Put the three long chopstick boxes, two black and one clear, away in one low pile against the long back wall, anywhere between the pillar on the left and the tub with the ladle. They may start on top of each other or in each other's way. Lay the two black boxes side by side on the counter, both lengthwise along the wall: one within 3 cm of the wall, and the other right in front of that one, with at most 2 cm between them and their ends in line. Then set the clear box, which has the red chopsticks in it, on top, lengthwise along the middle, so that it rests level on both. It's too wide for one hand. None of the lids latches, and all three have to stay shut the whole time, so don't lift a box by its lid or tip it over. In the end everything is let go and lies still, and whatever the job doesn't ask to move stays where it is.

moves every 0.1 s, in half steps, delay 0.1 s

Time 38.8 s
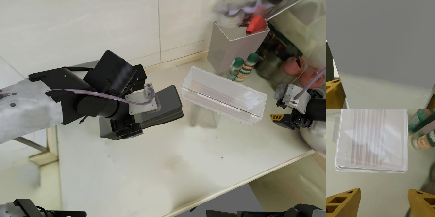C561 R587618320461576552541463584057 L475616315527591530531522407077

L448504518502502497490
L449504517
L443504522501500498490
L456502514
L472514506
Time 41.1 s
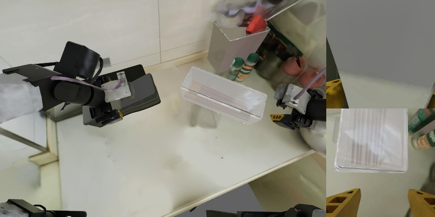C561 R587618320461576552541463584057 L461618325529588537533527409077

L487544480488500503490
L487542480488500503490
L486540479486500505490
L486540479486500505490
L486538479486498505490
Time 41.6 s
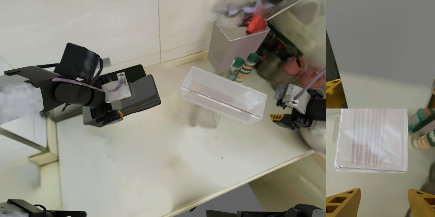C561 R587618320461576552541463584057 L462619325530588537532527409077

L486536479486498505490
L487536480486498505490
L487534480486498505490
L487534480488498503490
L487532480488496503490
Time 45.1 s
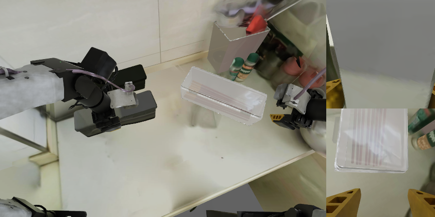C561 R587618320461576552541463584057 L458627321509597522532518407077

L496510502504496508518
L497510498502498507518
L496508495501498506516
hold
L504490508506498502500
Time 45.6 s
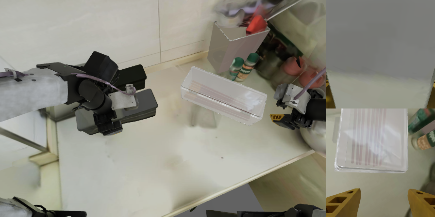C561 R587618320461576552541463584057 L457629320507598521532518407093

L504490508506498502500
L505494509508500499500
L505496509510500493500
L508502509516504479500
L514502508518508466500
L508482503524502468500
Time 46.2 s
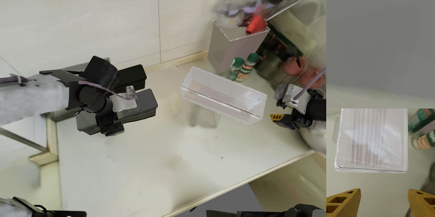C561 R587618320461576552541463584057 L458633322513596525533520408093

L507462500528496474500
L504450495534486488500
L497444498540476498500
L488446506545472507500
L485450513549472512500
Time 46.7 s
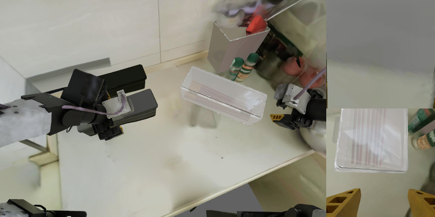C561 R587618320461576552541463584057 L458630320521586546541535416093

L477460530549470515500
L470464542549470515500
L468466548542474514500
L468472548535476514500
L473480542523482513500
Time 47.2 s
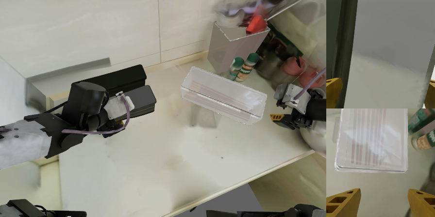C561 R587618320461576552541463584057 L455626327509571570548559435093

L476484535515488509500
L485482523511492509500
L487478520511494506500
L498476496509494505500
L505474476510494503500
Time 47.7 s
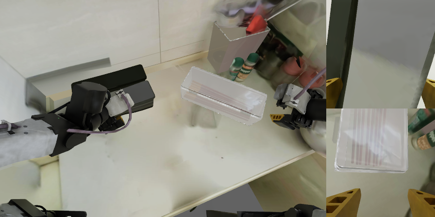C561 R587618320461576552541463584057 L453627329505569572547562437093

L511458456510494503500
L517436445510494500500
L531402463509502492500
L542380482507510485500
L568368510506522479493
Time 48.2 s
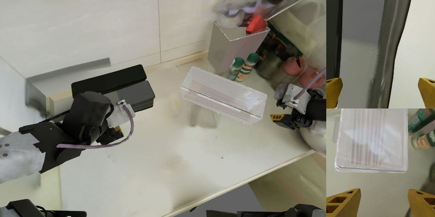C561 R587618320461576552541463584057 L455624318503573568542561433093

L595364525506532472493
L598390527503534477487
L587420521501534483490
L572444518500530487495
L555456510502524491500
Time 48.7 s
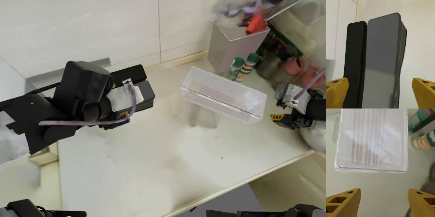C561 R587618320461576552541463584057 L468608322523574563537553424078

L550454511503520492494
L543452513503516492494
L540454513505514494500
L537454511506512492500
L533456510505512494500
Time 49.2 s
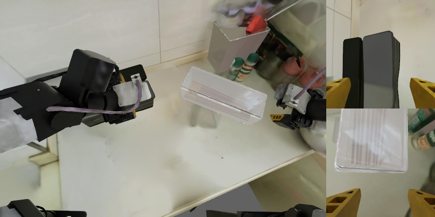C561 R587618320461576552541463584057 L474606323530575559531550420072

L528458509506510495500
L528458509506510495500
L528458509506508495500
L525458509506508495500
L521460509508506493500
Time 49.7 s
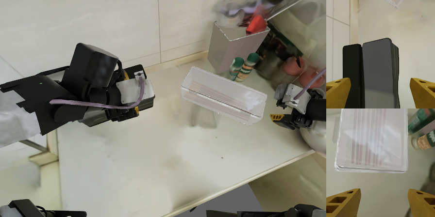C561 R587618320461576552541463584057 L476605324533576556528549418072

L518462506506504495500
L517464508508504496500
L517464508508502496500
L515464507509502495500
L514462508509502495500
L515462507509502495500
L515462507509502495500
L515462507509502495500
L514462508509502495500
L515462507509502495500
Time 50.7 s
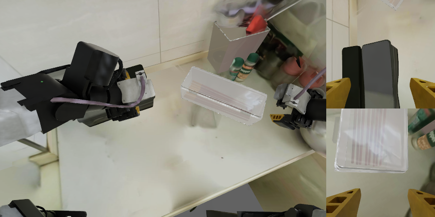C561 R587618320461576552541463584057 L477604324533576556528549417072

L515466507508502496500
L514466505508502496500
L514468505508502496500
L512470504508502496500
L512470504508502496500
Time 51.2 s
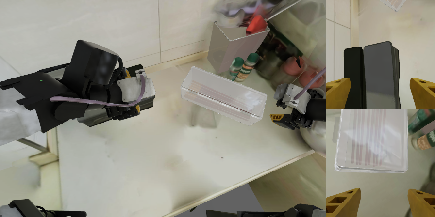C561 R587618320461576552541463584057 L477604324534576556528549417072

L512470504507502498500
L512470504507502498500
L512470504508502496500
L510472503505502496500
L510474503505502496500
L510474503505502496500
L510472503507502498500
L510474503507502498500
L510474503507502498500
L510474503507502498500
L510474503505502496500
L510474503507502498500
L509474505505502496500
L508478503505502496500
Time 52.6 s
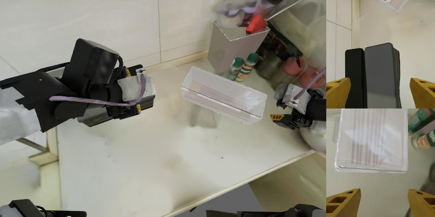C561 R587618320461576552541463584057 L478603325534575557528549418072

L508478503505502496500
L506478502
L506480502
L506478502
L506478502
L506480502
L506478502
L506478502
L506480502
L494486501506496499500
L481494498504490501500
L458510493505478504510
L433526486504468508510
L429526488504466508506
L426526491507462508511
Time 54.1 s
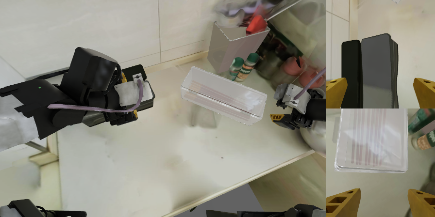C561 R587618320461576552541463584057 L473607322528577558531550419081

L422530493508458509511
L426528494507460508505
L434538497508468506500
L439548501510474503500
L448542498508480503500
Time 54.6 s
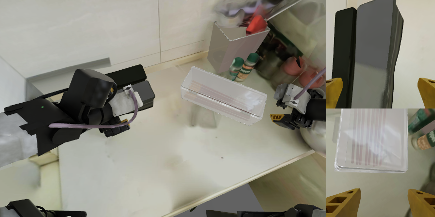C561 R587618320461576552541463584057 L463617321514576564542554427092

L452546506509484505500
L457548523513486503500
L450544539513484510500
L447536550509486515500
L454516553510488513500
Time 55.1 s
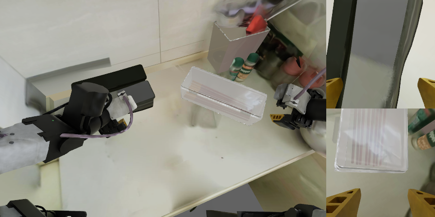C561 R587618320461576552541463584057 L457625327510570571548559435092

L459506550511490511500
L470496542510492510500
L475490539510494507500
L481486531508494506500
L486482525508494503500
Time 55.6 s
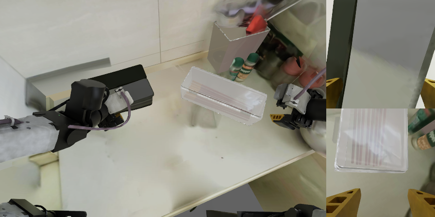C561 R587618320461576552541463584057 L453628332505569573546563437092

L496480492508494503500
L505478464508494503500
L501478466509492502500
L504466452507492500500
L501460443504490501500
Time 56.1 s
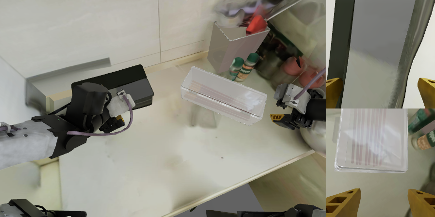C561 R587618320461576552541463584057 L455626328505568573544564438092

L502462451506490499500
L511444479506500495500
L518436493499510494500
L529424502502518491500
L558408519505528486500
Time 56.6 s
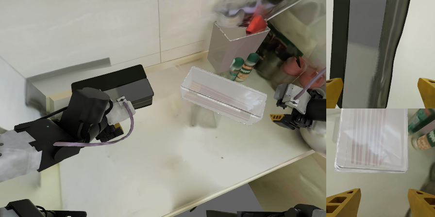C561 R587618320461576552541463584057 L457618321507571571541562433092

L568414520503536487500
L558434517500534490500
L565458524499536494492
L571480532496540499492
L564490532497536500495
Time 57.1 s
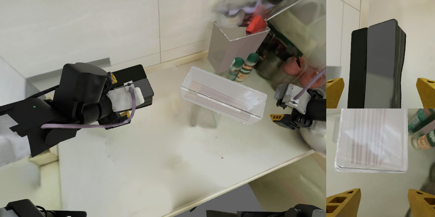C561 R587618320461576552541463584057 L470608325526570566529560425085

L564492534497536500491
L568490542500538500491
L566490543500536500500
L567494541500536500492
L570494544500538500492
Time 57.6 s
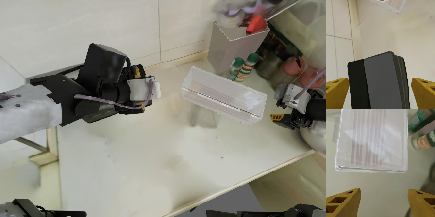C561 R587618320461576552541463584057 L484609333540572556510558419073

L566494543500536500500
L567496541500538500491
L568494542498540499491
L565494540498536499495
L567494541501538498491
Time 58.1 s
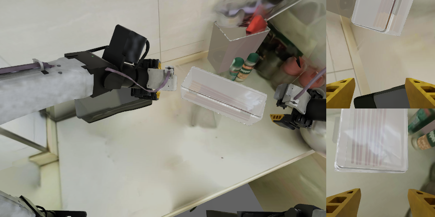C561 R587618320461576552541463584057 L497610341550574545492556417061

L570494544501540498492
L565496540501538498500
R498508499504502501500 L565506537500540497492
R498518499507504500500 L565512537498542499492
R496530492506504502500 L556532533499534494500
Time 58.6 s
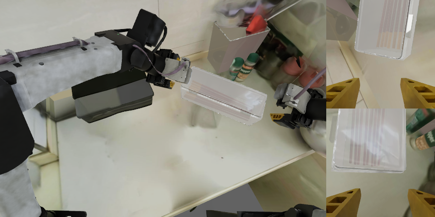C561 R587619321462575555540459582057 L512612350559576528470553421046

R493532487504506505500 L540546523500524493500
R494526488504506505500 L526544512500514493500
R494522488504506505500 L517534511500508493500
R495518491504506505500 L511526509500506493500
R495516491504504505500 L508528503498504493500
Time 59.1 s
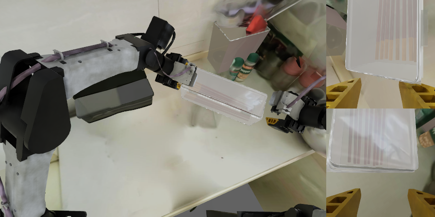C561 R587624320464572559542456580057 L518620353563574523464555424046

R495514491502504507500 L503534500495504496500
R495512491501504506500 L499538494494504498500
R495510491501504506500 L496540495493502500500
R496512492502504504500 L495540494493502500500
R496514492502504504500 L495540494493502500500
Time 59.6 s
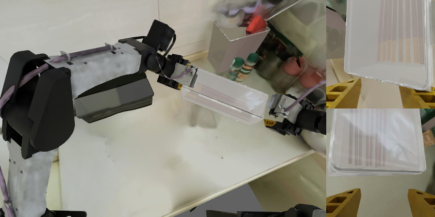C561 R587626320464570561543455578057 L519622354565572523464556426046

R496518492502504504500 L493546492492502501500
R495514491501504506500 L493546492492502501500
R495512491498504506500 L493542490492502501500
R496510492496504505500 L495532491492502501500
R498508493 L495522494494502501500
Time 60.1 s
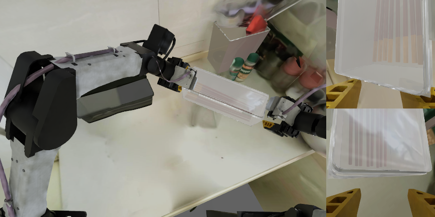C561 R586628320464569563544453576057 L519626354566572522464556425046

R498506493 L494520495
R498506493 L494520495
R498506493 L494520495
R498506493 L494520495
R498506493 L494520495
R496506495 L494518495
R500502497 L495514496
R500500500 L497506500
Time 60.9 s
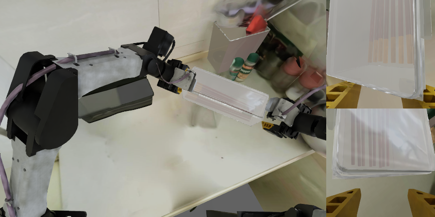C561 R586628319464569562546455577057 L519628353566573520463554425046

hold
L498502503
L498502503
L498502503
L498500503
L498500503
L498500503
L498500503
L498500503
L498500503
R499498502 L507500498496502492500
R498496503502498501500 L519500492492506484500
R492496507 L533500477489514479500
R488496509 L545500461485518476500
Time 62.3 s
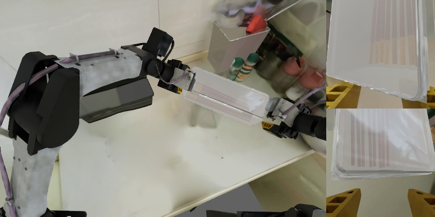C561 R586628319464569563546455576057 L520628353569570519464556425046

R471490508504492508500 L555492444483522479500
R454484507506486512500 L561484431483524482500
R448478508508482516500 L564472426486526482500
R440470509511478519500 L576462414486530479500
R440438509513474520500 L572426409489528479500
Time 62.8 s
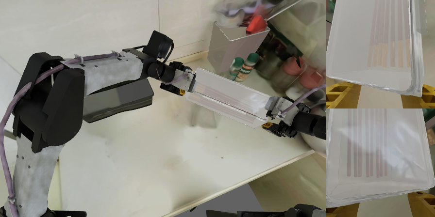C561 R585628320464568563547455576057 L523628352575565513465555424046

R440404512513470520500 L567392406490526477500
R443404519517470518500 L566392407491526478500
R451416531526470512500 L570394412495526476500
R451436531525474514500 L572400416498528476500
R444406527522470517500 L559374409497526478500
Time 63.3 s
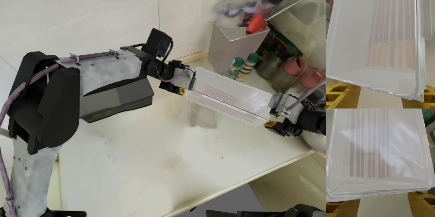C561 R584623318461570560546458578057 L522626351575566512467552421045

R445406526521470516500 L559374409497526478500
R448410531526472515500 L565374416501526476500
R448428531526474515500 L569390420504528475500
R441404525521470516500 L558374411500524477500
R442408523519470517500 L558378411499524479500
